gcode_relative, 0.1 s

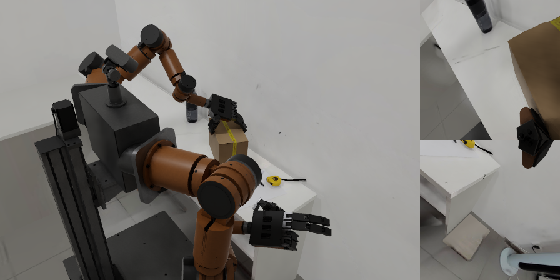R 336 -542 194, 78 2 -63, -2 100 1, 150, tips -94 -46 167, -184 -207 115, -161 -231 111, -37 -90 43, -19 -109 35. L 531 167 185, -12 31 -94, 99 5 -11, 120, tips -84 47 165, -165 189 123, -134 207 133, -37 90 42, -18 109 35. Camera -448 -1066 1190, 49 67 -56, 81 -59 0

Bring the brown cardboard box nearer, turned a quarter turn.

T2 G91 G1 X-0.5 Y0.3 Z0.1 A-0.1 B0.0 C-3.9 S117.3
